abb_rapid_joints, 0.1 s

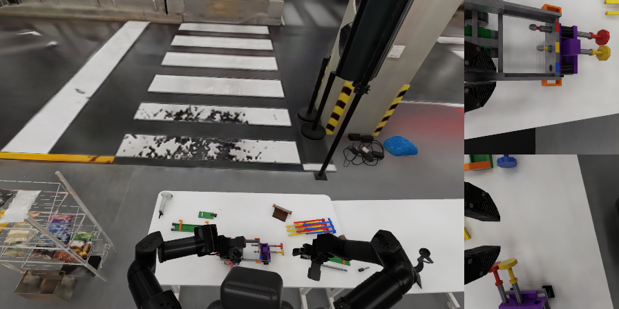R joints -119 -59 165 -107 36 -8 14, 386 -334 113, 26 19 -95, 24 94 26, 33. L joints -66 36 -97 -100 38 38 -26, 380 -9 87, -2 -51 -86, -100 4 0, 12. Camera -95 78 1398, 69 -4 -72, -2 -100 3
T_ROB_R: MoveAbsJ [-119.0,-59.3,164.7,-107.1,36.3,-8.3,14.0], vmax, fine, tool0;
T_ROB_R: g_MoveTo 32.8;
T_ROB_L: MoveAbsJ [-66.1,35.8,-96.9,-99.9,38.2,37.5,-26.2], vmax, fine, tool0;
T_ROB_L: g_MoveTo 12.3;

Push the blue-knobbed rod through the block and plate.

T_ROB_R: MoveAbsJ [-118.6,-59.6,163.6,-102.7,45.6,-15.6,10.0], vmax, fine, tool0;
T_ROB_R: g_MoveTo 33.1;
T_ROB_L: g_MoveTo 0.0;
